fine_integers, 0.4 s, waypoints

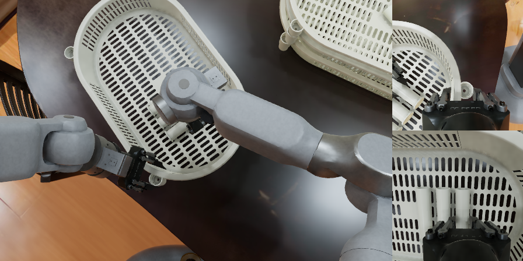R 461 20 52, 6 0 -100, -76 -64 -5, 27. L 321 74 81, -5 -52 -85, -95 29 -12, 42. Camera 171 -17 1194, 23 1 -97, 6 -100 0
46103,2040,5185,-28223,13160,-867,2671,32080,7439,8093,15801,-22130,5790,4214

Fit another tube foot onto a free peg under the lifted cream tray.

46100,1273,8410,-28201,13085,-925,0,32165,7304,8427,15807,-22143,5784,0
